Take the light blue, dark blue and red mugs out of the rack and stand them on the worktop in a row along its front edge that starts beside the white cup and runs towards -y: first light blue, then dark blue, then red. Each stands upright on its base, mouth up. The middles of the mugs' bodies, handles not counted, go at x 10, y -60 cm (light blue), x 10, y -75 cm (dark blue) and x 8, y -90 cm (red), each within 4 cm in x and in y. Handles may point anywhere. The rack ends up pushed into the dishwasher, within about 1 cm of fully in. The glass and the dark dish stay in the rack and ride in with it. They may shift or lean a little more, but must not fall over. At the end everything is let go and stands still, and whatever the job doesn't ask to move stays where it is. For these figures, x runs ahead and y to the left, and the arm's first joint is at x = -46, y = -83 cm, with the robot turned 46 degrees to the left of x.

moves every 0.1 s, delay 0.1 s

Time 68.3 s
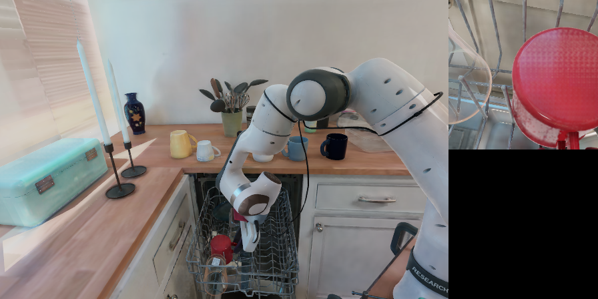C522 R497677432459591505498493600033e552524391

R500499499499500500467
R500499500500500500467
R500499500500500500483
hold
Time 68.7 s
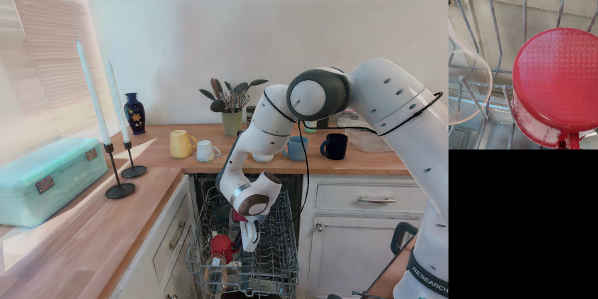C522 R497677431459591505498493600005e552524391

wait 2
R500487499
R500474499
R501452499
R503431499
R507413499
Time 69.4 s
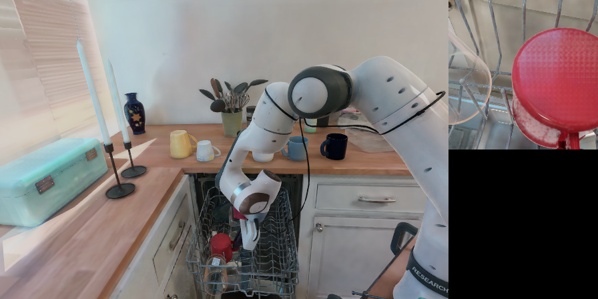C522 R497674432460591505497493600006e553521390

R507426498
R512423497
R523424498499500498495
R533422498499500496496
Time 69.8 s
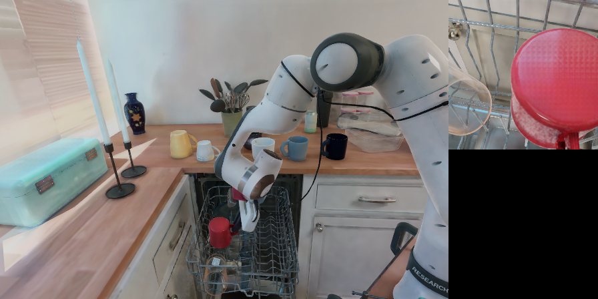C522 R498654433460591506497492600006e562507384

R546423497499500493496
R540442492499500494496
R544443490499500493496
R544450491500499490496
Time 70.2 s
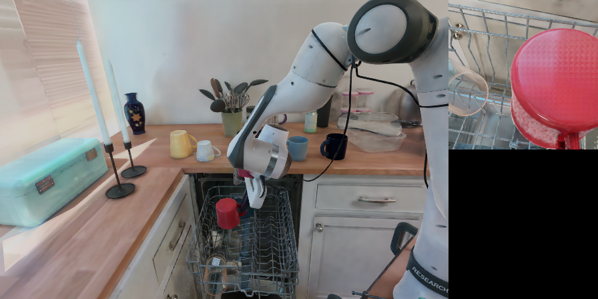C522 R507636437465594506496492600006e575494375

R538459493500500490496
R540457494500500490496
R531465493501500492496
R540460497502500488496
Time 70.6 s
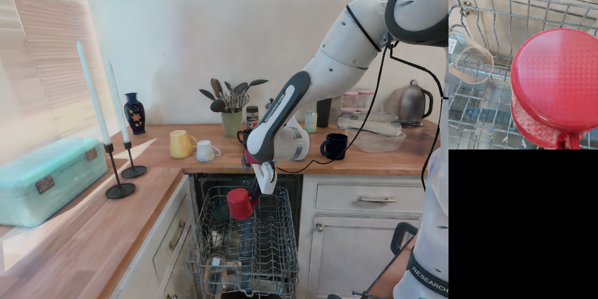C522 R518625437476597506494493600006e588487368

R549453499503500485496
R559447503503500481496
R566443506504500480496
R570442510506499479496
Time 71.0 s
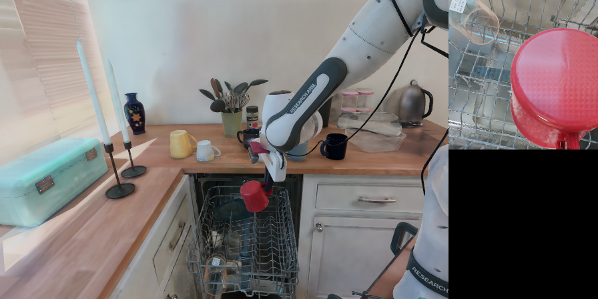C522 R532615437494600505491494599006e601483363

R571444514507499478496
R563453514508499479496
R555460514508500481496
R548466514508500482496
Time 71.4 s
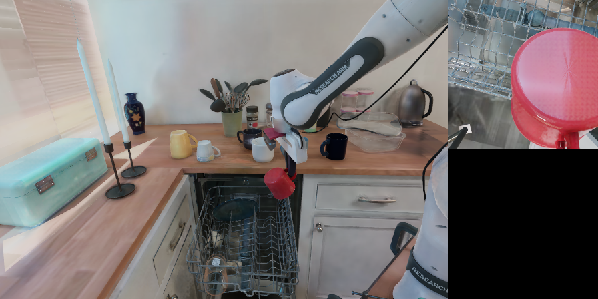C522 R553601439514599506487496599006e613482356

R536474513508500486496
R537474514508500486496
R540473515508500485496
R546471516509500483496
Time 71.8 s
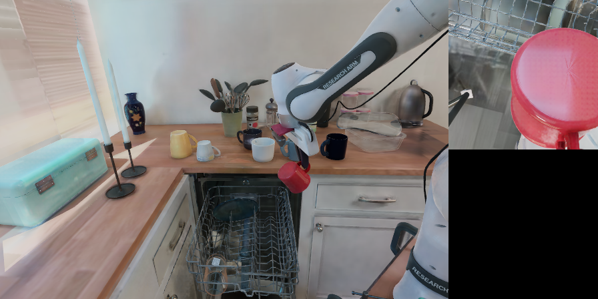C522 R564596440528596507485497599006e617481354

R538473515509500486496
R540473515509499486496
R543473516509499484496
R548471516509498483496
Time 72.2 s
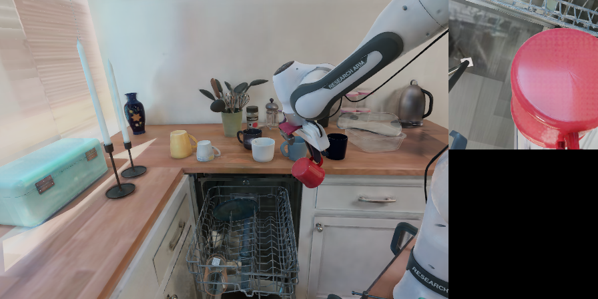C522 R575592442541591509483497599006e618482352

R539474515509499486496
R540475515509498486496
R544475515509497484496
R550475516509497482496
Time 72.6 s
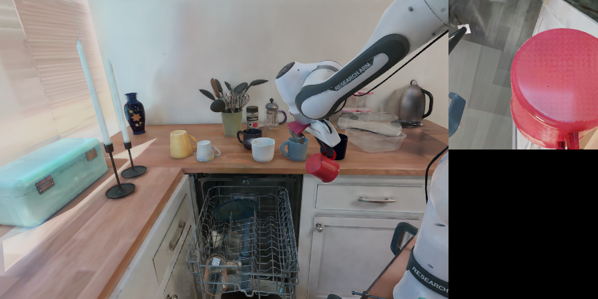C522 R587588444553584512482498598006e618482351

R541479513508497485496
R542480513508497485496
R544480513508496484496
R550479515508496482496
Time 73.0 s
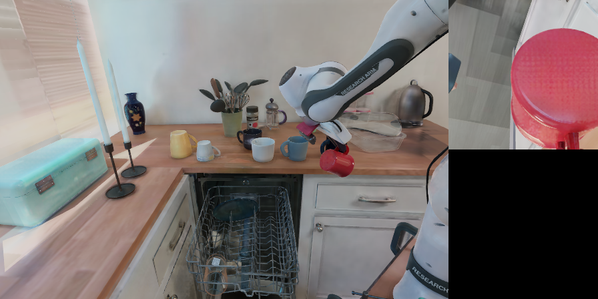C522 R599585447564576514481498598006e618482350

R540481513507496485496
R541482514507496485496
R543482516507495483496
R548482518507495481496
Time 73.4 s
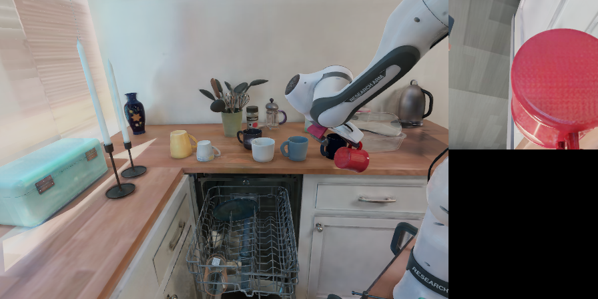C522 R611583449574566516479499598006e618482350

R538485516507496484496
R538487518507496485496
R540488522507496484496
R545489525507497482496
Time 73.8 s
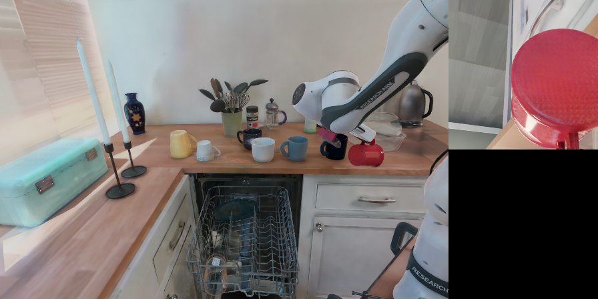C522 R623580452581555519477500597006e618482350

R537491522507497485496
R537493524507497486496
R537493528507497487496
R541493531507497487496
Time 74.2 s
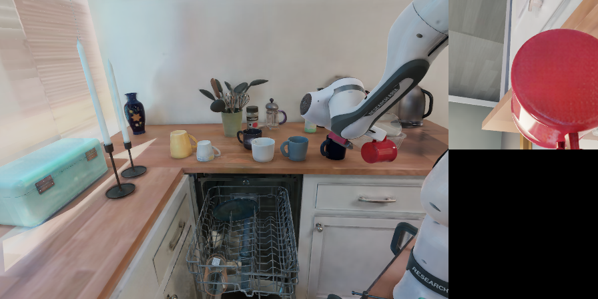C522 R635580456587544521476502597006e616481353

R533494528506497490496
R532497533506496492496
R532498538506496493496
R535499542506496494496
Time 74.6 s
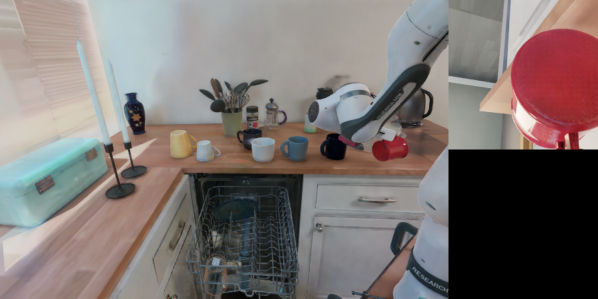C522 R646580460591536521476504597006e614482357

R533506542506496495496
R528510539505496496496
R522512535505496497496
R513508530505496497496
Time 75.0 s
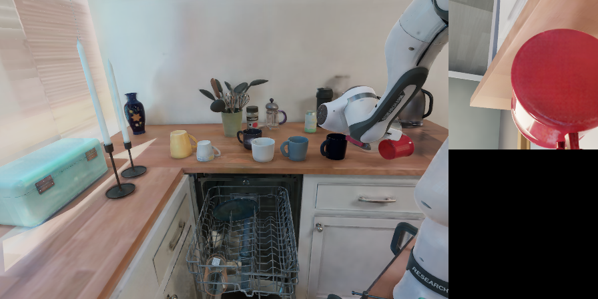C522 R656583467592534521476503597006e612482363

R508508526504496499496
R505508522504496500496
R504508520504495501496
R504507518504496502496
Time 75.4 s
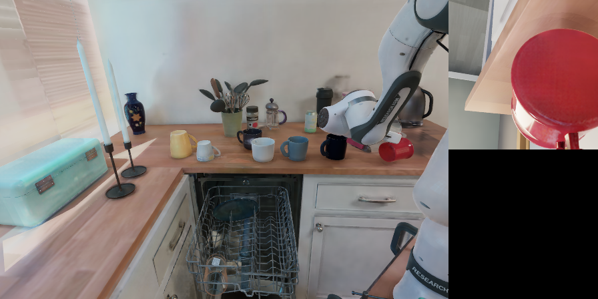C522 R658587470592534521476504597006e609484369

R504503516504496501496
R503502516504496501496
R503503515504496501496
R502503515504496500496
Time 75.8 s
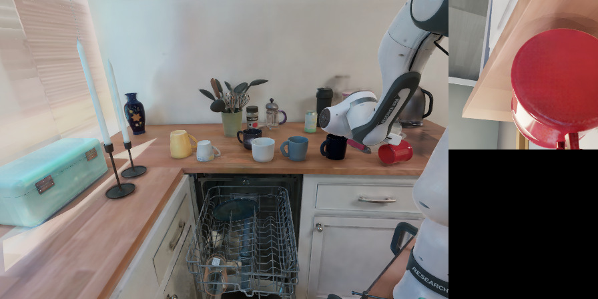C522 R659589471591537521476504597006e609484370

R503504514504496500496
R502505514504496500496
R502503514504496500496
R502501514504497499496
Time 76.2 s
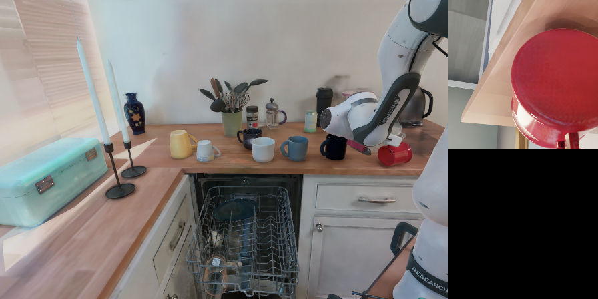C522 R659591471590538521476504597006e609484371

R502500514504497499496
R502500514504497499496
R502500513505497499496
R501500513505497500496
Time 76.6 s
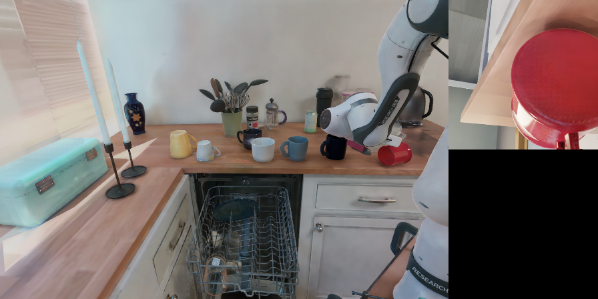C522 R659591471590538521476504597006e609484372

R501500512504496500496
R501500512504496500496
R501500512504496499496
R501500512504496499496
R501500512504496499496
R501500512504496499496
R501500512504496499496
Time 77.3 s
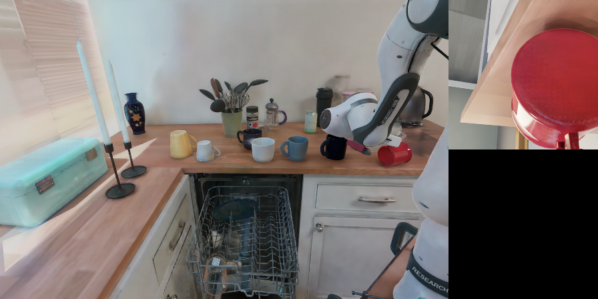C522 R659591471590538521476503597006e609484372

R501500511503497500496
R500500508502498500496
R499499506
R498499505
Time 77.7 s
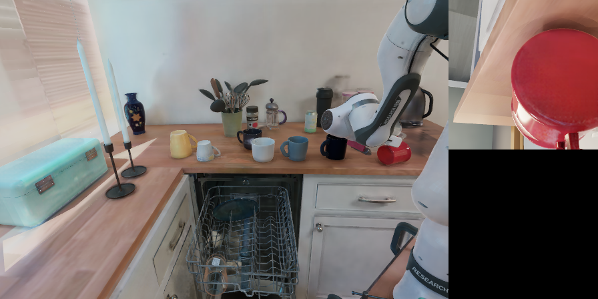C522 R660591473590537524474501597006e609484372

R498500504
R498500504
R498500503
R498499503
R498500503
R498500503
R498499503
R498499503
R498499503
R498499503
R498499503501499500514
R498500503501499500513
R499500502501499500508
hold
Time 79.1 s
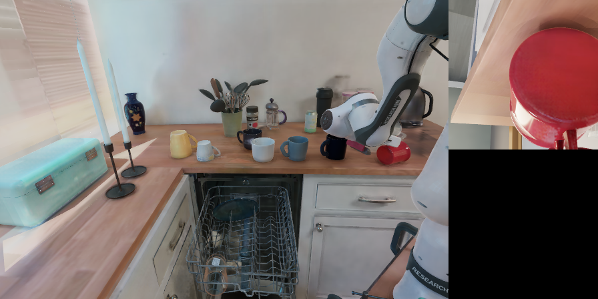C522 R660591474590537525473500596017e608485373

hold
hold
R501501498497500509500
R501502495494500518500
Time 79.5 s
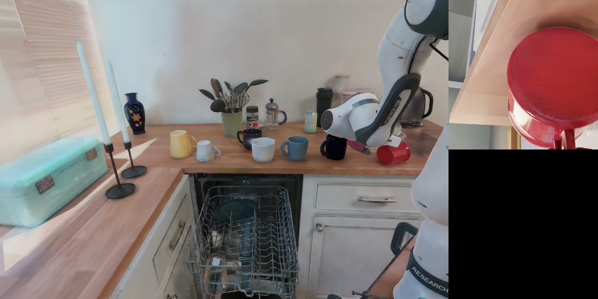C522 R660591475589537526473500596017e609484372

R502500494491500527500
R501497491489501535500
R499497489488501539500
R497496489488500540500
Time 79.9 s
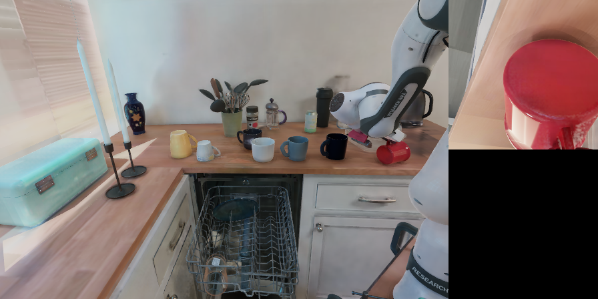C522 R660592476578559522473500596017e613483368

R494495492489500539500
R492495495490499538500
R490495497490499538500
R489496499490498538500
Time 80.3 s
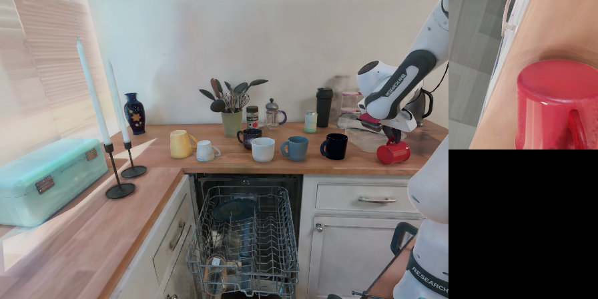C522 R661592474548587512475501597017e618482362

R488496501490498538500
R487497501490498537500
R486498503489497537500
R486498506489497537500
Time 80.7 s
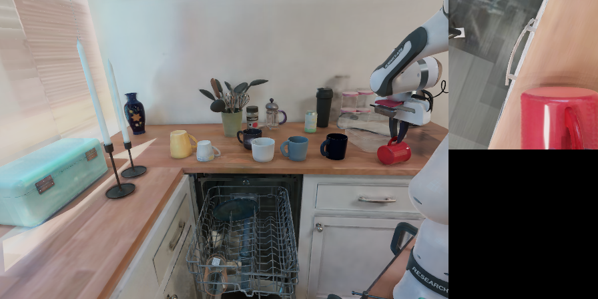C522 R661591472510599504475499597017e619483364

R487498509489497536500
R489497512489496536500
R492498513490496536500
R494499513490496537500
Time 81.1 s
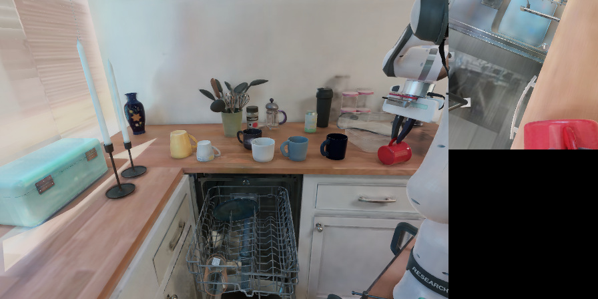C522 R659590470472596492476501597017e617488379

R494499514491496538500
R493498515492496539500
R492496516494497538500
R493494517495497538500
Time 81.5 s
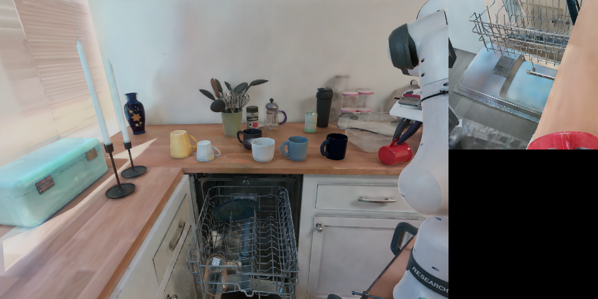C522 R659592469439577481476505597017e622500400

R492491516497497534500
R493489516498496530500
R493489515501496520483
R492489515503496512483
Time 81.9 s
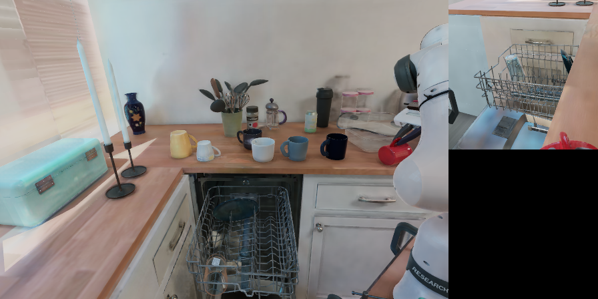C522 R659592470418552477476505597012e635515410

R491491514504497505494
R490491513504498503495
R490491512505499503500
R490491511505499503500
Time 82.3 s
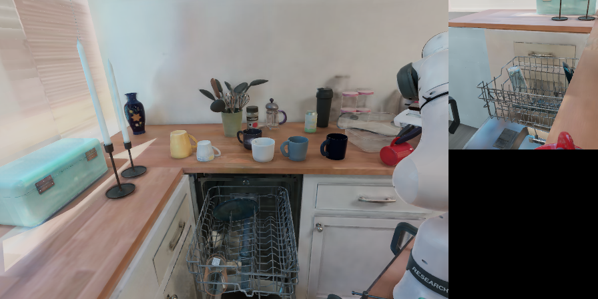C522 R659592471416548475474505596006e639519412

R489479511505499501496
R488466510506499498496
R481464510509498488496
R475462508511498478496
R466468504513498470496
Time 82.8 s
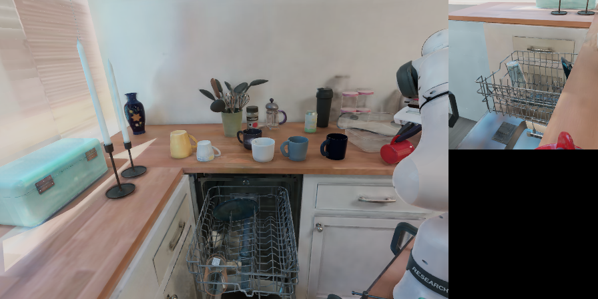C522 R660590473420554476474504596006e636516410

R456472499514498468496
R451480493514498469496
R450488488514498471496
R452496486514498472496
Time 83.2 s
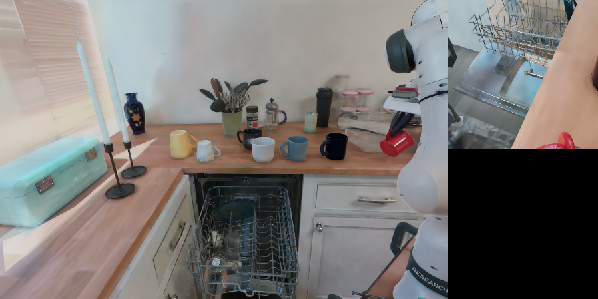C522 R656586477449584481473506596005e620499398

R454501486515498473496
R456505486515498473496
R457508487515498474496
R459511488514497474496
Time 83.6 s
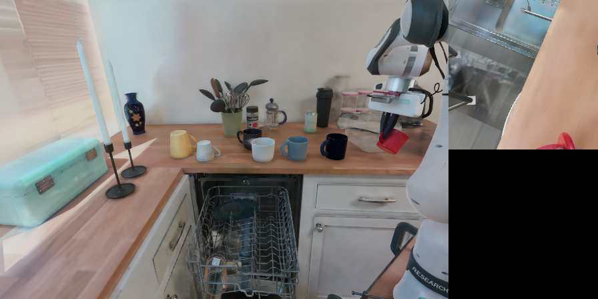C522 R649589476486599490474506596005e614487378

R461514490514497474496
R466516492513497475496
R470519493512497476496
R476520494509497480496
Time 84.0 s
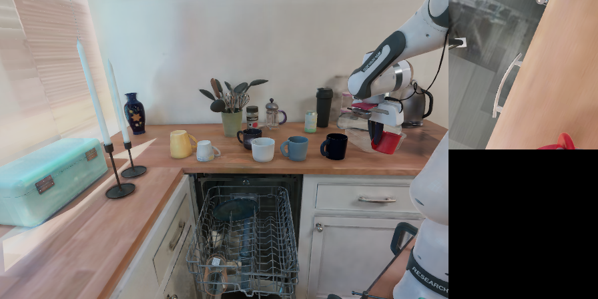C522 R642594476521598503473503596005e615483366

R481521495508498483496
R487519496505498489496
R492519497504499493496
R496515498502499497496
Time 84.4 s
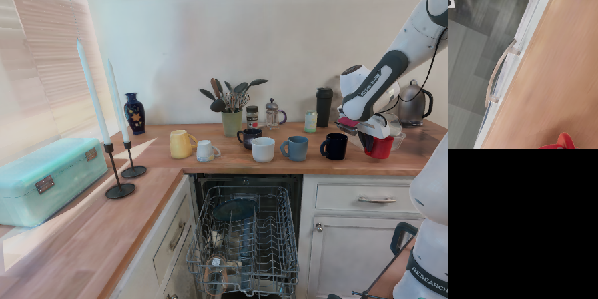C522 R637601475539592511472501596005e614483366

R498511499
R498507499
R499505499
R499504498
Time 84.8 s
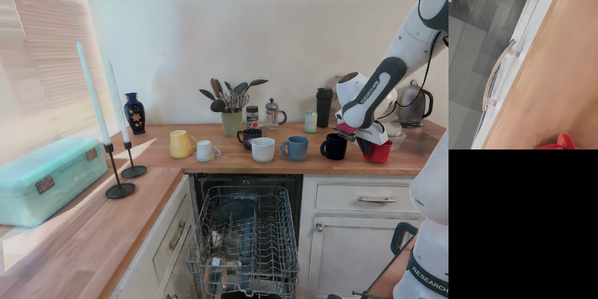C522 R637605475540591512471500596005e612483369

R498505498
R498503498
R498502498
R498500498
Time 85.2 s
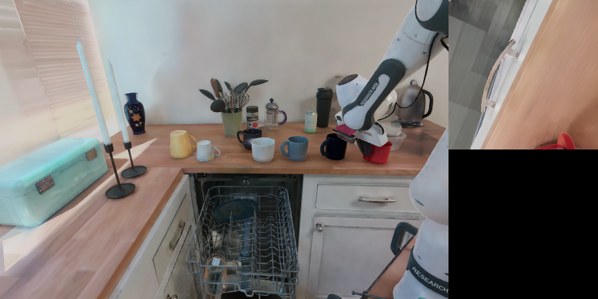C522 R637607476541591512471500596005e612484370

R498500497
R498500497
R498500497
R498500497
R498500497
R498500497
R498500497
R498500497
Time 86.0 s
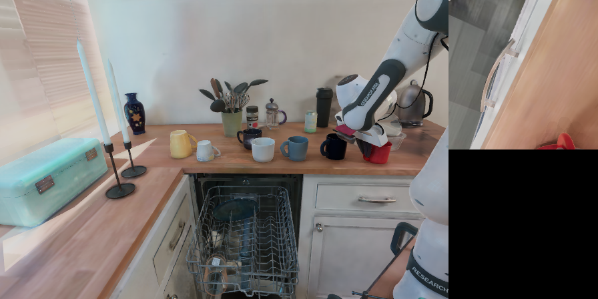C522 R637607476541590512471500596005e612484370

R498500497
R498500497
R498500497500500500529
R498500497500500500529
R498499498500500500518
R499497500
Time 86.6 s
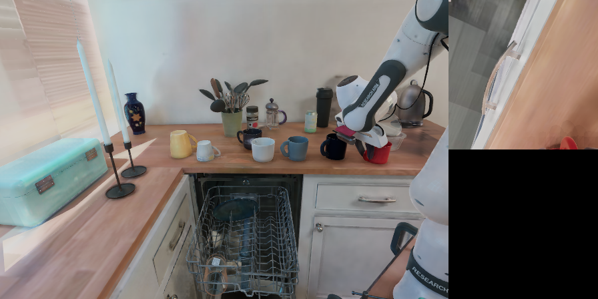C522 R637608475541591512471500596032e612484370

R500496501
R500495502
R500495502
R496479500500500500505
R491463499500500500505
R484443493
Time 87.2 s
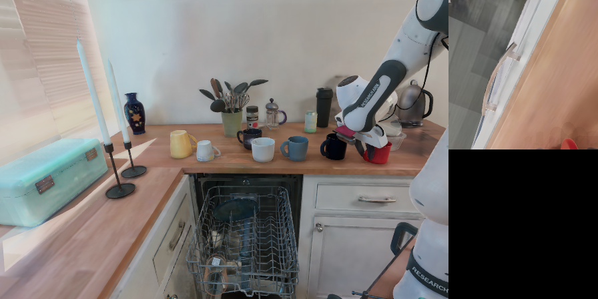C522 R636607475540591513471500596036e613483368

R477428488499499500500
R470434480499497500500
R466447474498496501500
R464462469497495502500
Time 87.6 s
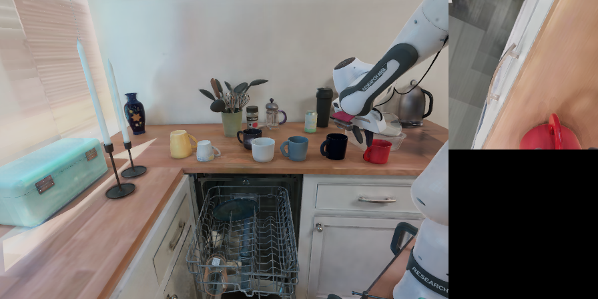C522 R630590473542590515470498596037e617482357

R473479474496496502500
R471490472496495502500
R467495470496494502500
R460497467495493502500
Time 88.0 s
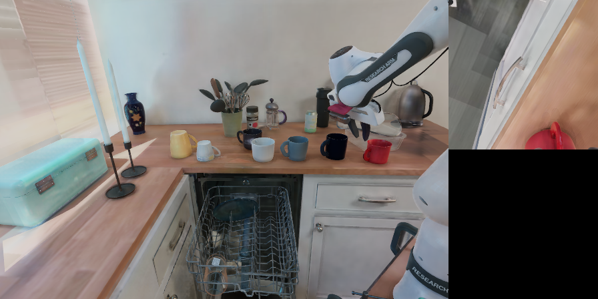C522 R622584466541590517466498594037e621482347

R467496472496495502500
R465497471496494503463
R464500470496494503463
R459502466496492503479
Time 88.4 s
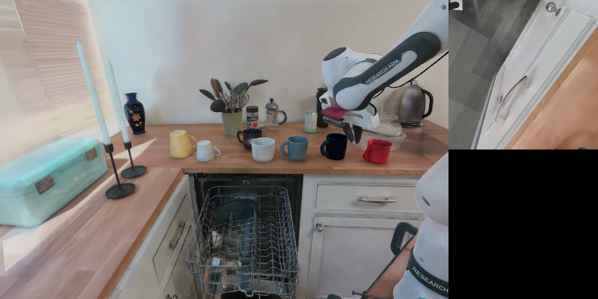C522 R613584460539590519458499591011e623482342

R466501471496494503500
R465503471496494503500
R463504471495494503500
R458507469495492503500
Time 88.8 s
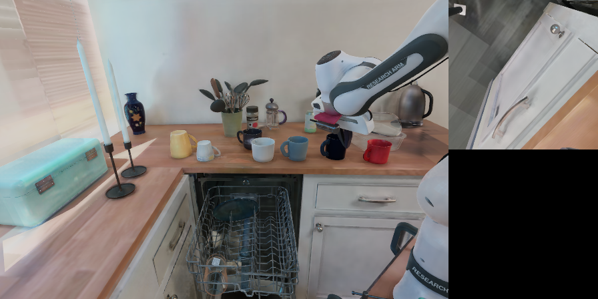C522 R603586453537590521450500587000e625483339

R466505474496494503500
R465506475496494503500
R463508475496493504500
R457510473496492504500
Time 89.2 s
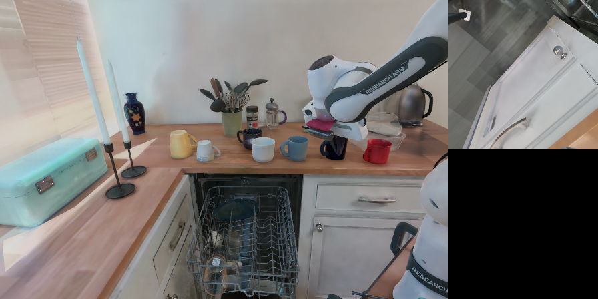C522 R594590447535591522443502582000e626484337

R464507478497494504500
R463509477497494504500
R462510477496493504500
R457513475496492504500
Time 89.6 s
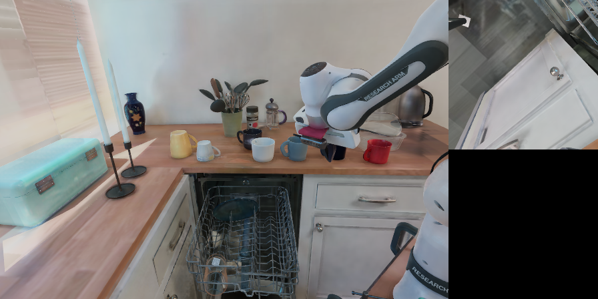C522 R584593442532592524436502577000e626484338

R465510479496494503500
R464512479496494503500
R461514479496493502500
R456517477496492502500
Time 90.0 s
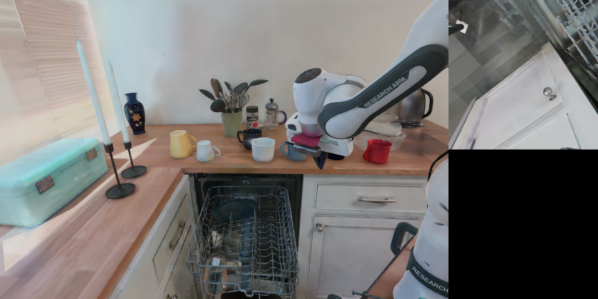C522 R575597436528592526430501571000e626483339

R464515481496494502500
R463518481495494501500
R462519480495493501500
R457522478494492501500
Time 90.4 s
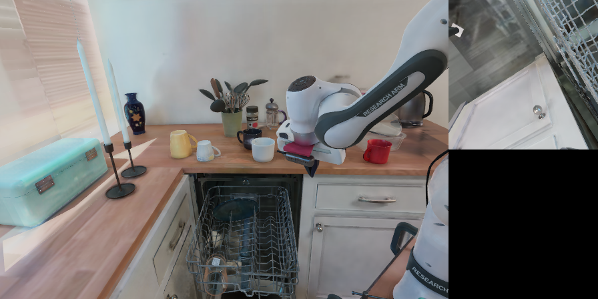C522 R565601431524593528423501564000e624483341

R464518481495495501500
R463519480495495501500
R462520479495494501500
R458522476495492501500
